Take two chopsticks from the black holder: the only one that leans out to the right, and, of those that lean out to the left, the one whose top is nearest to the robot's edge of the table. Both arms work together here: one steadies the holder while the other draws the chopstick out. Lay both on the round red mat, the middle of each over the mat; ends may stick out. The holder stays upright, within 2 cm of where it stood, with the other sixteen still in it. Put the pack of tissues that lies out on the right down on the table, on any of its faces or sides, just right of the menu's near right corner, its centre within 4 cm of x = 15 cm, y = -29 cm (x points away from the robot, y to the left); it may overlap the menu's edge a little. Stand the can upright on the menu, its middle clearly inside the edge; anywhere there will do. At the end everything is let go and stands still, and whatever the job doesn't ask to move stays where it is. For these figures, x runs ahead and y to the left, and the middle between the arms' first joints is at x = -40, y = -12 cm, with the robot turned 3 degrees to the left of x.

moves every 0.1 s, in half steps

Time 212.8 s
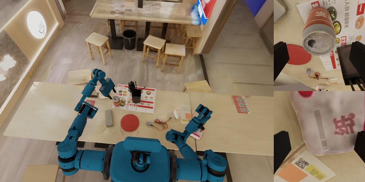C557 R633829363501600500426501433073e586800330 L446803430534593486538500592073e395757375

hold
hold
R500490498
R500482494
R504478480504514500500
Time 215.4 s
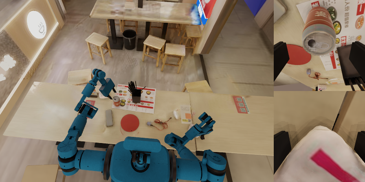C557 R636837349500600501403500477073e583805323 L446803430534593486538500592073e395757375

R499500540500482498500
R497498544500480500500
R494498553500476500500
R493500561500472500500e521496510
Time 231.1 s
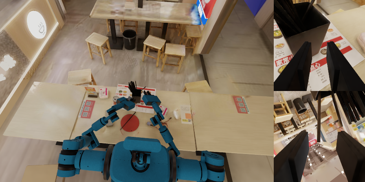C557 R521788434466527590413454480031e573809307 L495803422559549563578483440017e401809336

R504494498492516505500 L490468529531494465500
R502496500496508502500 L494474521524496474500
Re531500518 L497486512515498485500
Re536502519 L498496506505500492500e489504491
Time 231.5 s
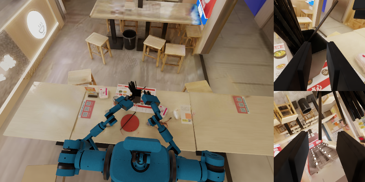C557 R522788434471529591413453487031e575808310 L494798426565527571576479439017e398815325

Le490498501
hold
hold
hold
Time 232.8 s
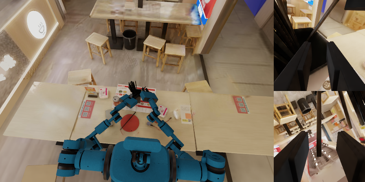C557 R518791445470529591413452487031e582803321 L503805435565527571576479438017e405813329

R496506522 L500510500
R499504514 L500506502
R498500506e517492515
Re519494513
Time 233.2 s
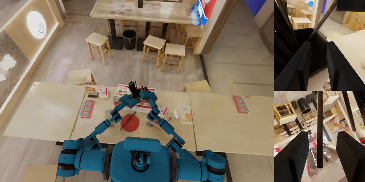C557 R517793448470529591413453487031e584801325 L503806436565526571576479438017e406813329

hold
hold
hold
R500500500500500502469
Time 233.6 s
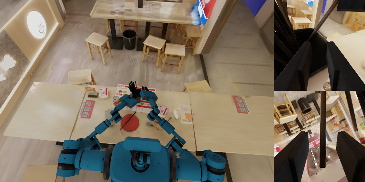C557 R517793448471529591413453487025e585801326 L503806436565526571576479438017e406813329

R500500500500500502469
R500500500500500500481
hold
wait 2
R504494500
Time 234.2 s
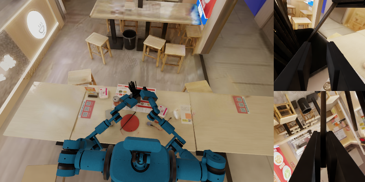C557 R517792448470529591413453486005e586800326 L503806436565526571576479438017e406813329

R508488499
R518466499
R528446496e545480533
R540426495e555474540
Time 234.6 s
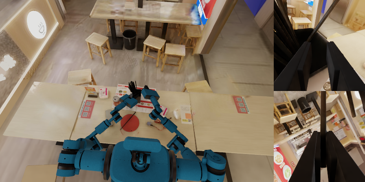C557 R522784447470529591413452487005e591798330 L503806436565526571576479438017e406813329

R550414496
R552406494
R552402494
R550406494
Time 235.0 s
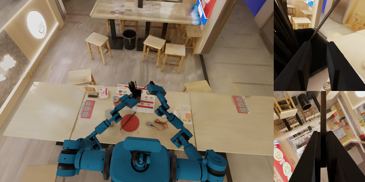C557 R533765445470529591413453487005e598792338 L503806436565526571576479438017e406813329

R548412494
R534434497
R522458498
R512478499
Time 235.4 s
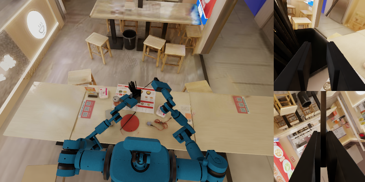C557 R539753445470529591413453486005e602786343 L503806436565526571576479438017e406813329

R504496500
hold
hold
R491504485492500503496 L498494498
R484506469484498503496 L496486494
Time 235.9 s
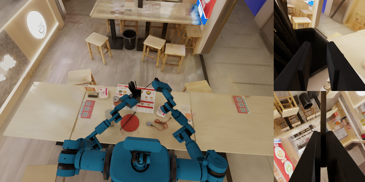C557 R539753443470533590413452489005e601785344 L502805435565527571576479439017e404813329

R467508438473496508496 L474468480500502502500
R457512415459494511496 L455456465498504504500
R449524412455492512496 L425454466495514516500
R447538414455494514496 L402448471494524525500
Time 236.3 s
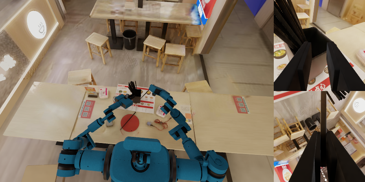C557 R530759425464556575418443502005e592780346 L490798428568535565573482433017e388805336

R446558426455494514496 L387448487494528533500
R445578438459494511496 L387454493493530535500
R448590444459494511496e485516485 L414464501494522527500e378350558
R450594448459494511496e497518486 L434476507497512518500e424394530
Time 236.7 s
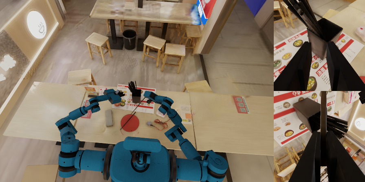C557 R518775411454573551423439517005e584782344 L470789426570552549561493421017e358777351

R456598451459496509496 L470488500499508508500
R452596450461496509496 L492492505
R454596451461496509496
R458598453459496511496e503520484
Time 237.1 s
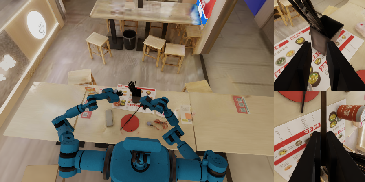C557 R508796401447581526426441533005e581787339 L467788427569554548560494420017e354772352

R467606462461496509496e515518489
R480614473460496507496
R484610479467496509496
R489604485470498506496
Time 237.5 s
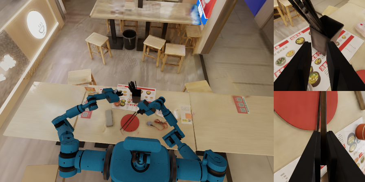C557 R504820395442581502428447546005e583791336 L467788427569554548560494420017e354772352

R495588490480498504496e518506499
R500572496492500503496e524508498
R504554498
R502536498
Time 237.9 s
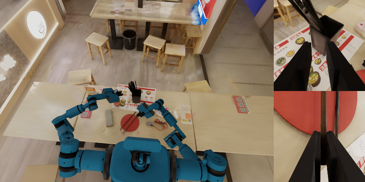C557 R502833394440580496429449549005e585793335 L467788427569554548560494420017e354772352

R500520498
R500510500e523492512
R500504500500500500514e523490514
R506504500500498498512
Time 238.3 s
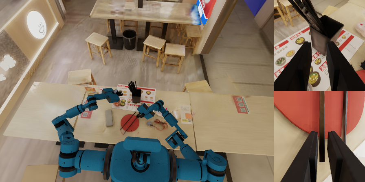C557 R503836394440580496429449549014e588793335 L467788427569554548560494420017e354772352

R502500500500500498505
hold
hold
hold
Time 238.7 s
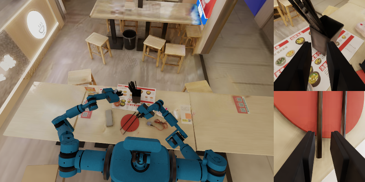C557 R503836394440580496429449549017e588793336 L467788427569554548560494420017e354772352

hold
hold
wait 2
R502488500
R504474500
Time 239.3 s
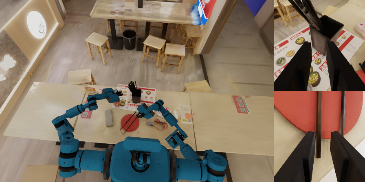C557 R503835393440580496429450549017e589792336 L467788427569554548560494420017e354772352

R522450500500500500508
R538428501500500500508e544480525
R556424502500500502519e556480526
R572424500502500500515
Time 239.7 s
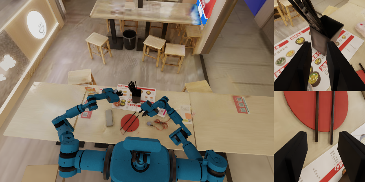C557 R512820393440580495429450549037e596789340 L467788427569554548560494420017e354772352

R552446502502500500509
R532466502
R516484501
R504496502
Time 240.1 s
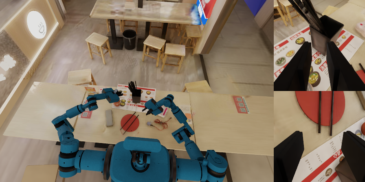C557 R518813393440580496429449549043e601788342 L467788427569554548560494420017e354772352

hold
hold
hold
hold
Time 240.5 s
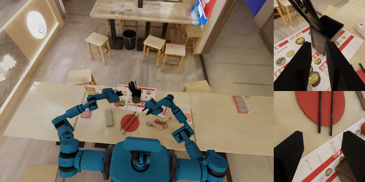C557 R518813393440580496429449549043e601788342 L467788427569554548560494420017e354772352

hold
hold
hold
hold
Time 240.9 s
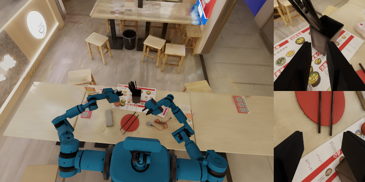C557 R518813393440580496429449549043e601788342 L467788427569554548560494420017e354772352

hold
hold
hold
hold
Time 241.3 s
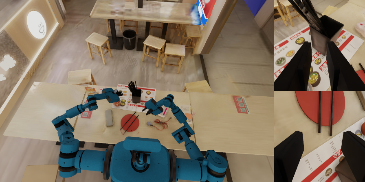C557 R518813393440580496429449549043e601788342 L467788427569554548560494420017e354772352

done
